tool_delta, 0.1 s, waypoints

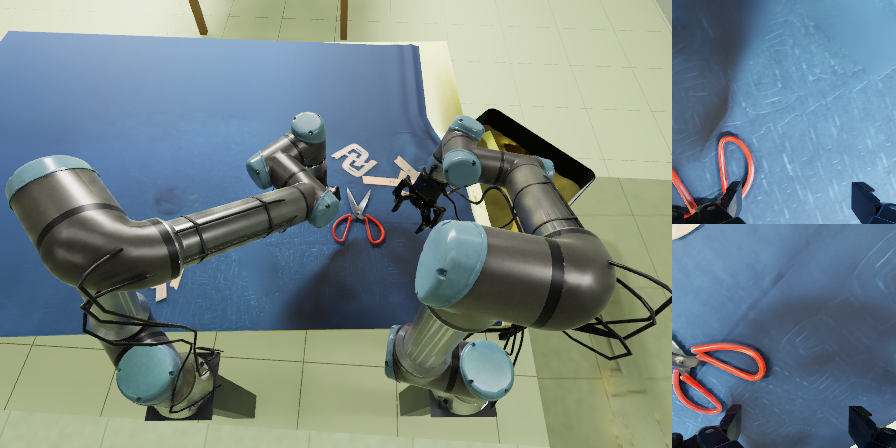R 194 934 527, -35 88 -31, 65 -1 -76, 86. L -63 933 587, -1 100 -1, -92 -1 40, 88. Camera 1059, 0 87 49, 100 0 0

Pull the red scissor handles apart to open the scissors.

R499500496500500500501 L500502498501500500500
